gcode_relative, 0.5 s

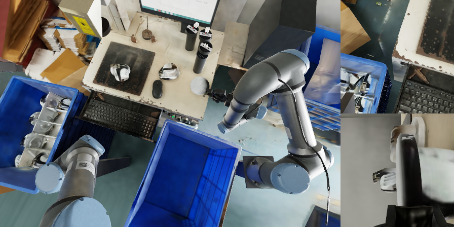R 437 -211 56, 42 90 -7, -4 -5 -100, 30. L 368 538 417, 45 0 -89, 0 -100 1, 87. Camera 102 0 868, 24 0 -97, 0 -100 0

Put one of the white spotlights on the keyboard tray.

T1 G91 G1 X0.0 Y0.4 Z7.1 A-0.5 B0.0 C0.0 S0.4
